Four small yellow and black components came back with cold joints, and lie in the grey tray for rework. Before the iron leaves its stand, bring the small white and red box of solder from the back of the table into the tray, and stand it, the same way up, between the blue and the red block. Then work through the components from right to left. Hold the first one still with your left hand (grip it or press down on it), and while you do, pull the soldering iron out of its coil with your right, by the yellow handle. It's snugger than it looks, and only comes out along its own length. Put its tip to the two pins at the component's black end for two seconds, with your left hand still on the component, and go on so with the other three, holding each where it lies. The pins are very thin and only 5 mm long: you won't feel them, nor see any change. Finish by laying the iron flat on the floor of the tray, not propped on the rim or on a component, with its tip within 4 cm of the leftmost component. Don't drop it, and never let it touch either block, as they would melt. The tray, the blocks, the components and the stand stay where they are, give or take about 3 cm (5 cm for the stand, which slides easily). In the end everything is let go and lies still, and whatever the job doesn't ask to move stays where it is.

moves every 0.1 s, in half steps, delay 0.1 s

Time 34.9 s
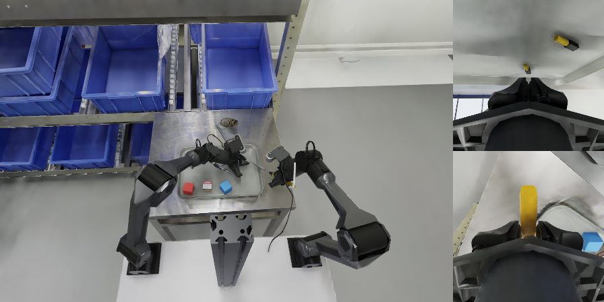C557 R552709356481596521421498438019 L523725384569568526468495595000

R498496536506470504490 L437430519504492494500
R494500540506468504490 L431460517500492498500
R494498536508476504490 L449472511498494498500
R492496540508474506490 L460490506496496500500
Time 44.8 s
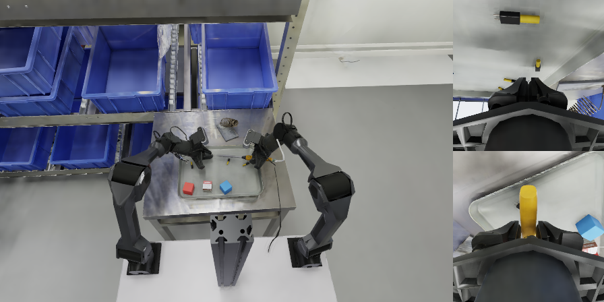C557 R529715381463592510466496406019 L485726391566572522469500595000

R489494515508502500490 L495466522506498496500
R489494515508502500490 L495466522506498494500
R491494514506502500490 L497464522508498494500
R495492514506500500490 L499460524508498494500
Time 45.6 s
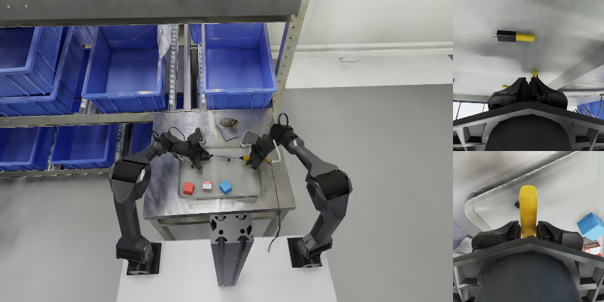C557 R527717381463592510465496406019 L482729391565573519469503595000

R499488510506500500490 L505454522510498495500
R500490508 L505462516510498495500
R500492504 L503470510508498496500
R500496502 L504478506506498496500
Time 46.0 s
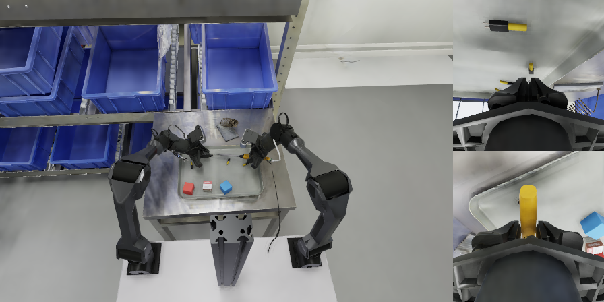C557 R527716382463592512465498406019 L483726393566572521469501595000

L502486506
L502492504
L500498502
hold
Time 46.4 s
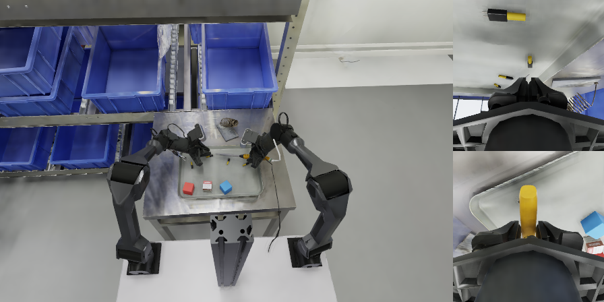C557 R527716383463592512465498406019 L483723393567571523468500595000

hold
hold
hold
L498518502
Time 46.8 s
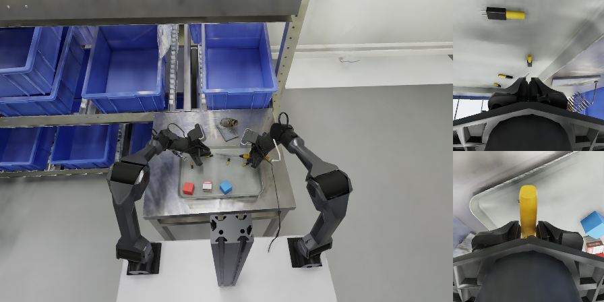C557 R527715383463592512465499406019 L483723394567570523468499595000

L498532502
L498534500
R498504500 L498544498
R496510498500502498490 L498546496494500502500
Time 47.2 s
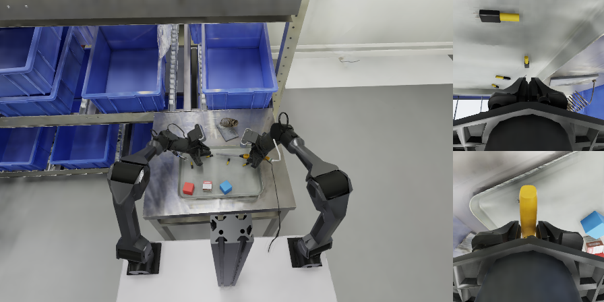C557 R527715383463592512465499406019 L483724395567570525468497595000

R494510498 L498542494494500502500
R494514496 L496540492494500502500
R496516494 L497536490
R498518492 L495536490
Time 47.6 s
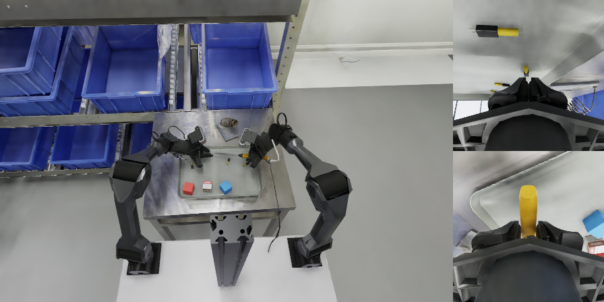C557 R525715383463592514465501406019 L483728395567570525468497595000

R498518492 L497534490494502502500
R496520492 L497530490494502502500
R496520492 L499524490494502500500
R498520492 L499522490494502500500
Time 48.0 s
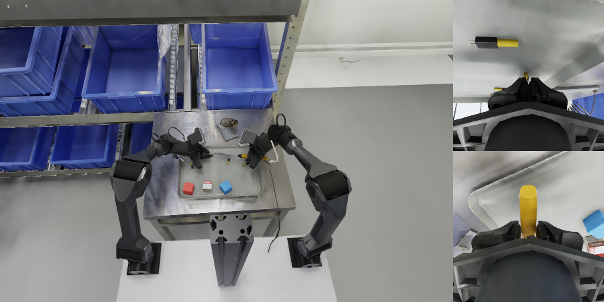C557 R525716383463592515465501406019 L483730395567570525468497595000

R500518492 L499522490494502502500
R500516494 L501522488494502502500
R500516494 L501522488492502502500
R500516494 L501520488494502502500
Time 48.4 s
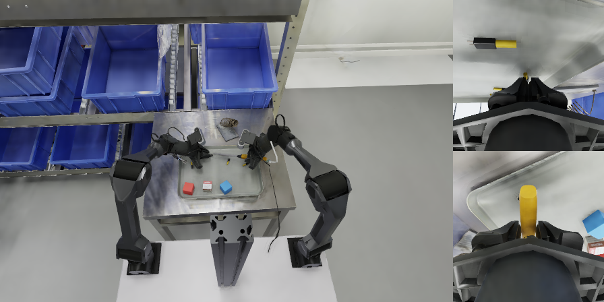C557 R524716383463592515465501406019 L482730395567570526467497594000

R502514494 L501518488494502502500
R502510496 L501518490
R500506498 L501516490
L498514492
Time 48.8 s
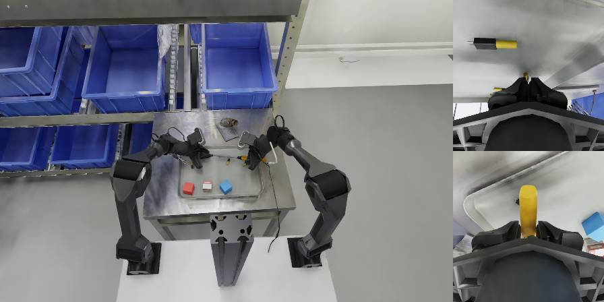C557 R525718382464592513465500406019 L482730395567570525468497595000

L498514492
L498514492
L498512494
L498512494
L498512494
L500512494
L498512494
L498512494
L498512494
L498512494
L498512494
L498512494
L500512494
L500512494
L498512494
L498512494
L498512494
L498512494
L498512494
L498512494
L498512494
L498512494
L498512494
L498512494
L498512494
L498512494
R506486498 L498488498504500500500
R510472497 L498462502510500499500
R510460491 L498436504516500499500
R509448488500498500490 L500410506522500497500
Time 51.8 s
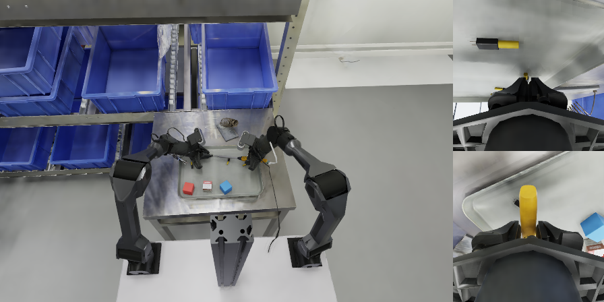C557 R525718381464593512465499406019 L482730394567570525468498595000

R508454494 L501412512522500497500
R485468485502492500490 L494402510524502497500
R461480476502486500490 L482400503522506499500
R441484469502482502490 L461418488514512505500
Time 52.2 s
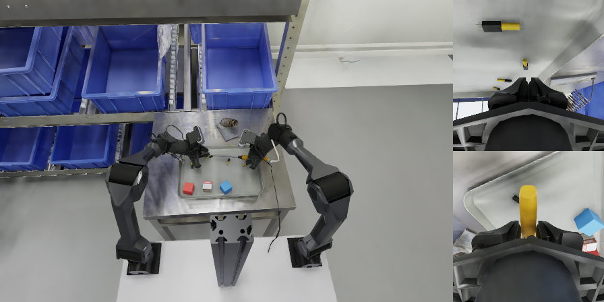C557 R524713379464593511467499406019 L481723393567569528470492595000

R432484465502480502490 L443442479505514510500
R453486476502488502490 L455456486506510508500
R457490480500490502490 L462470490502508506500
R461492484500490500490 L470478494502506504500
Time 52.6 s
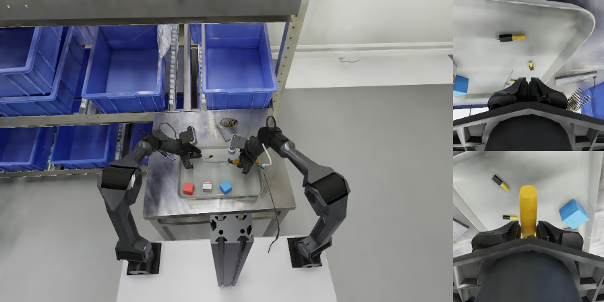C557 R515712374463592509476499403019 L474720389565573521477492597000

R461492486500490500490 L472482497500506504500
R467494486500490500490 L476482501502504504500
R476498491500494500490 L482484505500502502500
R482502493 L488488507500500500500
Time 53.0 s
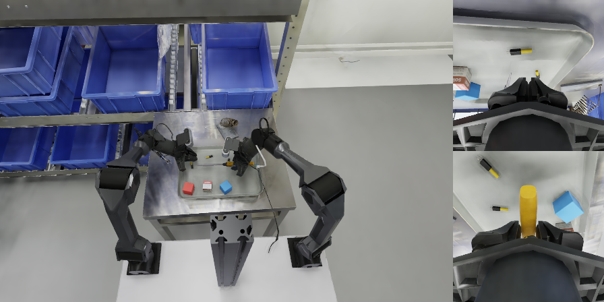C557 R509712372462592506481499402019 L469722385563576514483496598000

R486504495500496500490 L492488510502498500500
R486504499 L494486510502498500500
R488504501 L494486510502500500500
R486504501504496502490 L492488510
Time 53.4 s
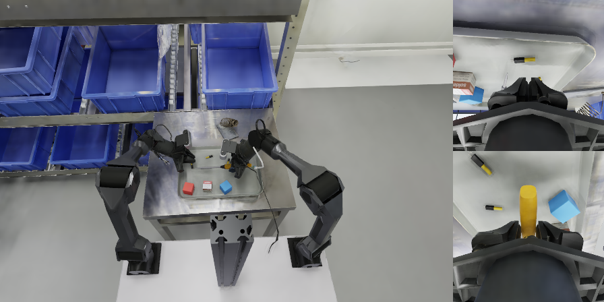C557 R507714370463593504483498401019 L467724384562578511483499599000

R486504501 L492488510502500500500
R490502501 L495482514
R494502500 L499478514506498498500
L501474516508498496500
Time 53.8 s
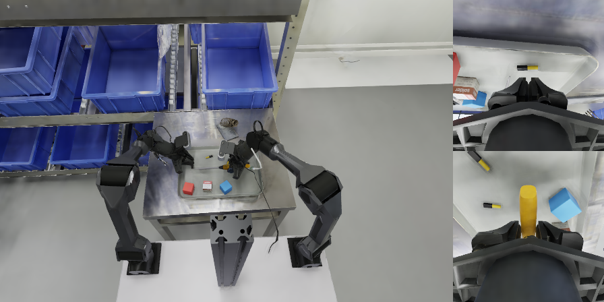C557 R506715370462593505484499401019 L466727383561579508484502599000

L503472516508498496500
L503472516508498496500
R498496502 L503472516508498496500
R498496502 L503476514506498496500
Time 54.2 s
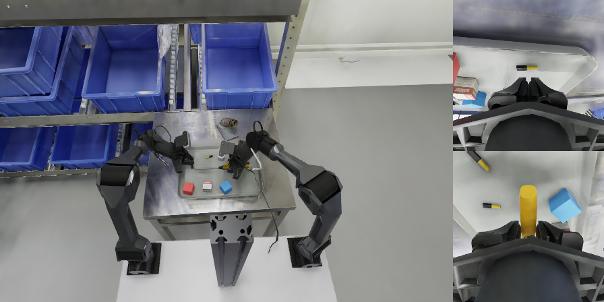C557 R505715370462593505484499401019 L466726383561579509484501599000

L501480510506498496500
L502484506
L502488504
L500494502
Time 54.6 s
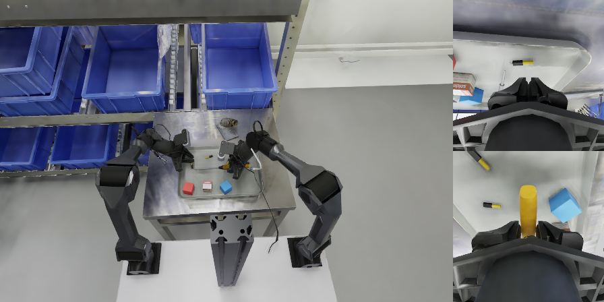C557 R505715370462592505484499401019 L466724385562578511483500599000

hold
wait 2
L502518500
L502532500
L500534500
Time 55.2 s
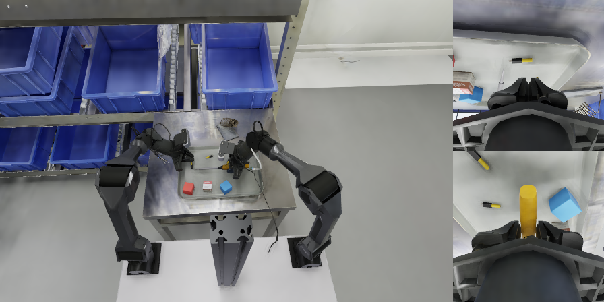C557 R505715370462592505484499401019 L466724385562577512484498599000

R500504504 L500542498
R498510504 L498544496
R498512506 L498542496
R500514504 L498538494494498502500
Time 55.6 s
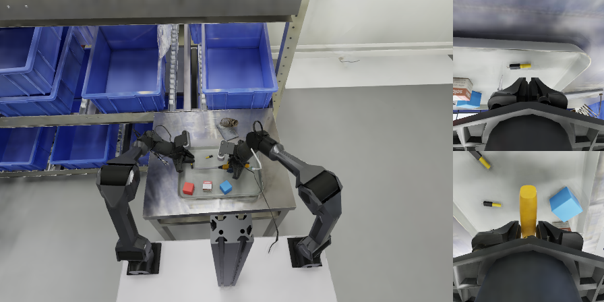C557 R505715370462592506485500401019 L466727385563577513484497599000

R500514504 L496536494494500502500
R500516504 L494536492
R500514502 L494536492
R500514504 L494530492
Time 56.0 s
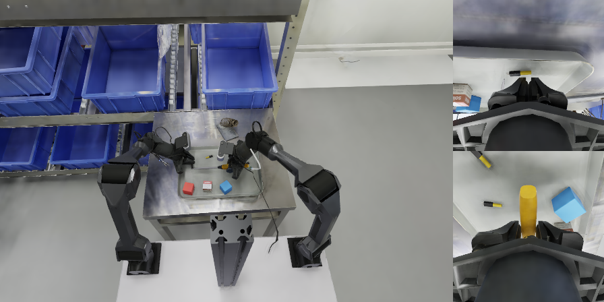C557 R504716371462592506485500401019 L466730385563577512484498599000

R502512506 L496524494
R502510504 L496522492
R502508502 L496522492
R502504502 L496522492
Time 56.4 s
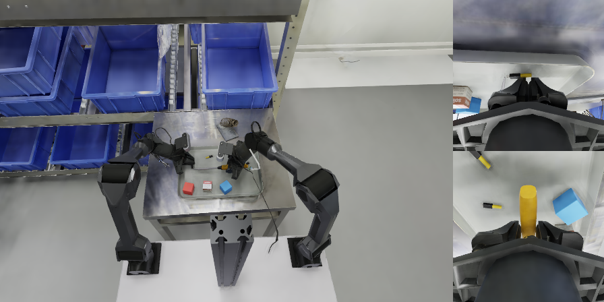C557 R504718371462592505485500401019 L466730385563577512484497599000

R502504502 L496522492
R504504502 L496520494
R502504502 L496518494
L498518494
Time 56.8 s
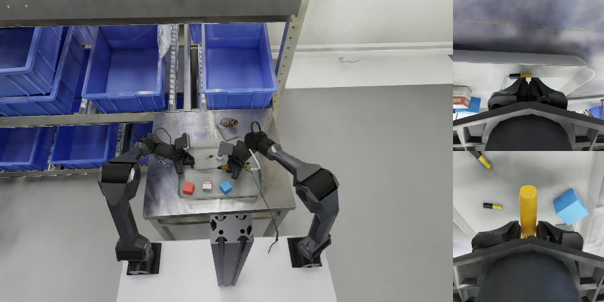C557 R504718371462592505485500401019 L466730385563577512483498599000

L498516494
L498516494
L498514494
L498514496
L496514496
L496514494
L498514494
L498514494
L498514494
L498514494
L496514496
L496514496
L498514494
L498514494
L498514494
L498514494
L498514496
L496514496
L496514496
L498514496
L498514494
L498514494
L498514494
L496514496
L496514496
L498514494
L498514494
L498514494
R508484498 L498486500506500502500
R514468497 L498458504514500503500
R520470501502502508490 L498432508522500503500
R524476503503504516490 L497408510528502501500
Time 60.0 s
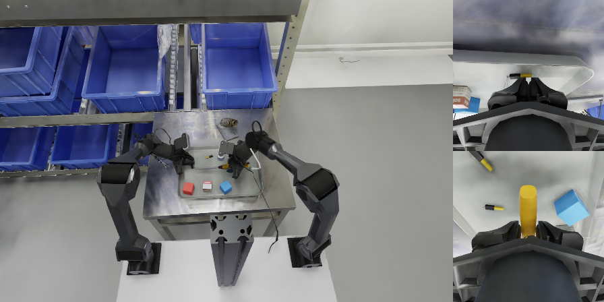C557 R505717372462592506484499401019 L465730385562577514482497598000

R520488501503502516490 L501408512526502499500
R514512505505504522490 L500400508528498497500
R510528508507506528490 L498392504528496497500
R506524508507506524490 L498408504524496497500
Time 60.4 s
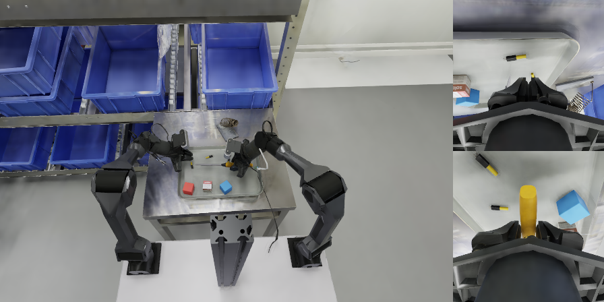C557 R508716373455589508482499402019 L465721386562576521482487598000

R503526512507506528490 L488432503514486495500
R499530512506508534490 L476454499504476492500
R497544510506506534490 L468464496499466490500
R496556510504506530490 L468466498497462488500
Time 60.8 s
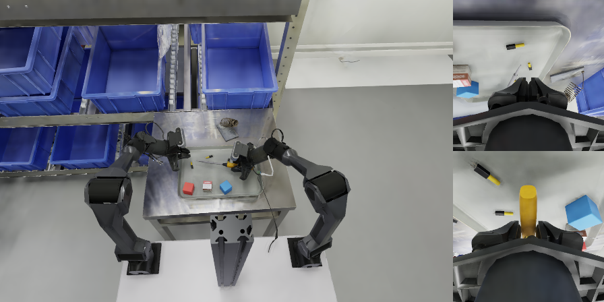C557 R509722376440578515477500403019 L462714384561574529476482596000

R494558502501502518490 L468466500497462486500
R492552494497498512490 L468468500497462486500
R491530488496496508490 L466468498499462486500
R489512481494494506490 L468470496499464486500
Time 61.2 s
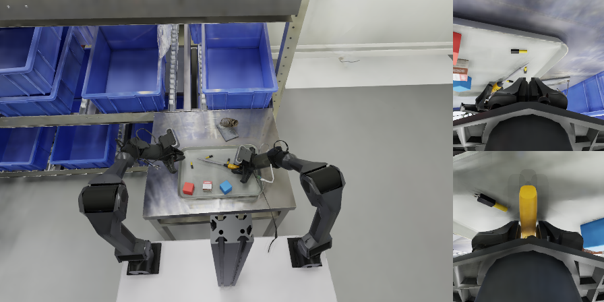C557 R510731379435573520473502404019 L457713382558573535460489591000

R489504479494494506490 L478470503503474490500
R489504477492494506490 L482472503502476492500
R489504477492494506490 L482472503502478492500
R489504477492494506490 L482474503502478492500
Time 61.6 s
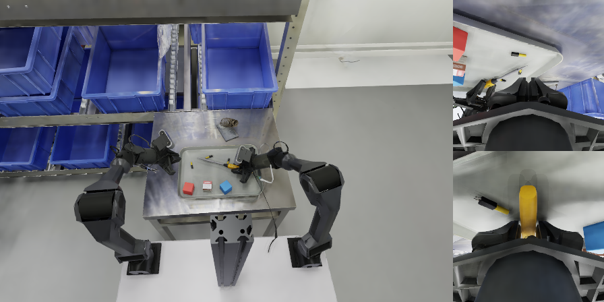C557 R510732379434572522472503404019 L453713380555572541445495583000

R491504478492492504490 L486474505502482492500
R491504478494492504490 L486474505502482492500
R493502482496494502490 L486474505502482492500
R497502488 L484476503502482492500
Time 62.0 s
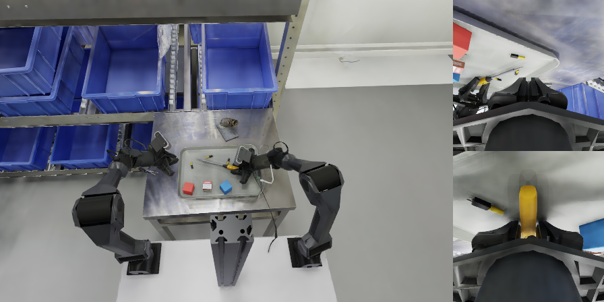C557 R509732378433571519473500404019 L450713378554572544437499578000

R498502494 L488476505504484494500
R500502496 L492476508504488496500
L496474510506492498500
L497474512506494498500
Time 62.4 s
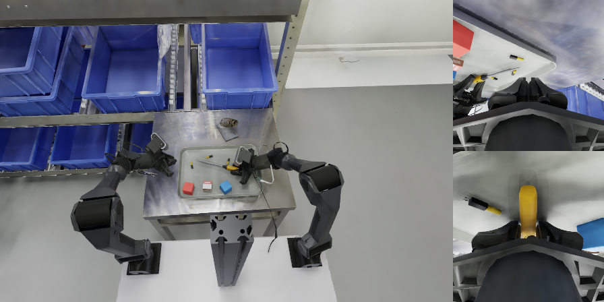C557 R509732377432571518474500404019 L449713377552571547432501574000

L497476512508496498500
L499476512506498498500
L499480510506498498500
L500484508
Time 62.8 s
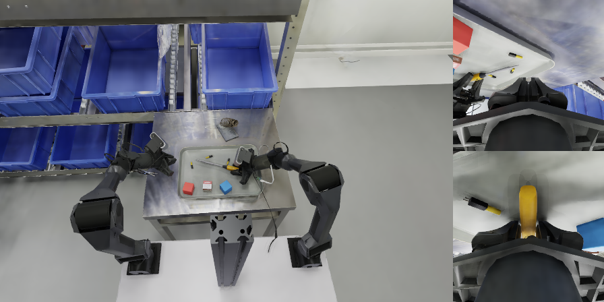C557 R509732377432571518474500404019 L449712378552571548431501573000

L500488506
L500492506
L500496504
hold
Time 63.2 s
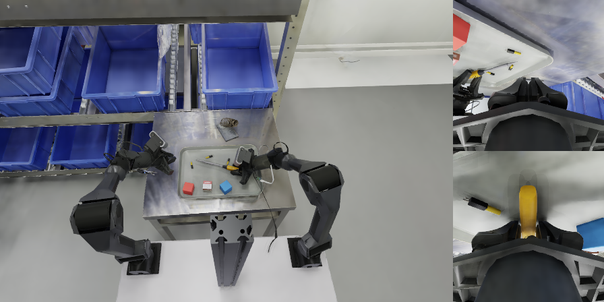C557 R509732377432571518474500404019 L448710378552570550431500572000

hold
hold
R500500498498500500522
R500500500498500500522
R500500500500500500517
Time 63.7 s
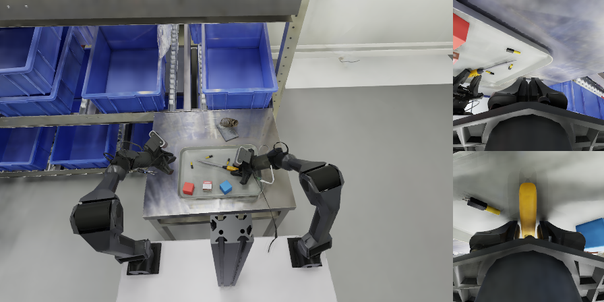C557 R509732377432571517475500403030 L448710379552570550431500572000

R502500506
R502500508
R502500506
R502500506
R502502506
R502500506
R502486506
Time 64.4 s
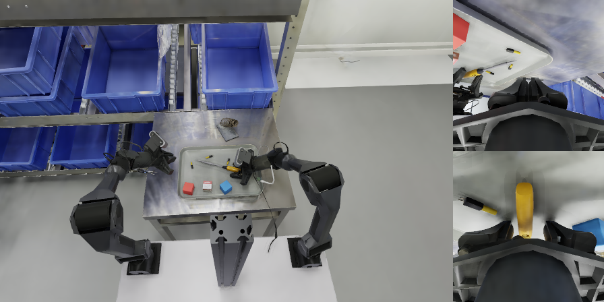C557 R509732376432571517476499403039 L448710379552570550431500572000

R502472506
R502458504
R502444504502502500500
R512418505504512502500
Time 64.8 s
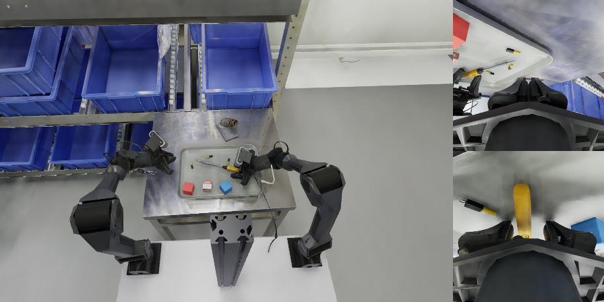C557 R510731376434573516474498404039 L448710379552570550431500572000

R524400501504520502500
R532398498504524502500
R538408496502528500500
R528442497500520500500
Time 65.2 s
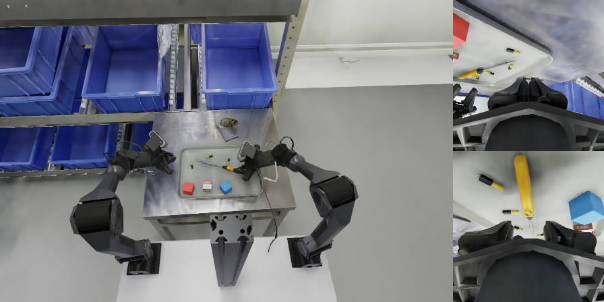C557 R513720376435573523466499406039 L448710379552570550431500572000

R516466501500512500500
R508482506
R506486508
R503484510
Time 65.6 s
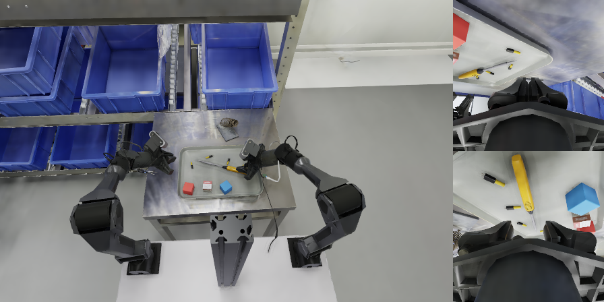C557 R516714374438574526459498409039 L448710379552570550431500572000

R503484510504502502500
R501486510
R500488508
R500490508
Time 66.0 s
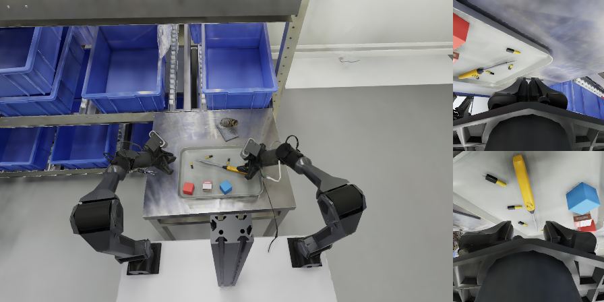C557 R517714374438574527458498409039 L448710379552570550431500572000

R500492506
R500494504
hold
hold
